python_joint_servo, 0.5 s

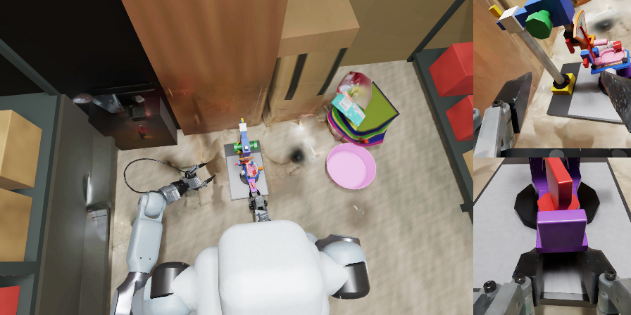R joints -56 69 -47 65 40 27 44, 386 -63 29, 88 11 -46, 13 -99 -1, 30. L joints -104 56 152 -99 5 -16 47, 436 128 294, 51 -77 -37, -82 -32 -46, 61. Camera 51 38 1493, 34 -2 -94, -11 -99 -1
right.servo_j([-0.985, 1.197, -0.817, 1.138, 0.700, 0.471, 0.774])
right.gripper.move(0.030)
left.servo_j([-1.816, 0.977, 2.660, -1.724, 0.079, -0.279, 0.819])
left.gripper.move(0.061)

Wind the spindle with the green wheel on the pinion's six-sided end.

right.gripper.move(0.015)
left.servo_j([-2.022, 1.083, 2.760, -1.731, 0.357, -0.191, 0.910])
left.gripper.move(0.062)
